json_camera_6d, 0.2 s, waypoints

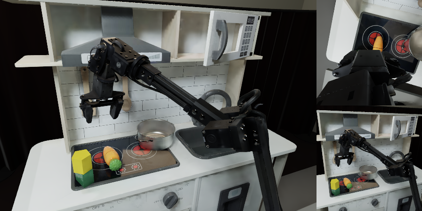R -131 20 470, -25 82 51, 80 -12 59, 55. Camera 356, 3 -93 -37
{"arm": {"position": [-0.131, 0.020, 0.470], "rotation": [-0.548, -0.556, 0.625, 0.798, -0.123, 0.591], "gripper": 0.055}}

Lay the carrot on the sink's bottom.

{"arm": {"position": [-0.113, 0.026, 0.507], "rotation": [-0.508, -0.500, 0.701, 0.835, -0.084, 0.544], "gripper": 0.056}}
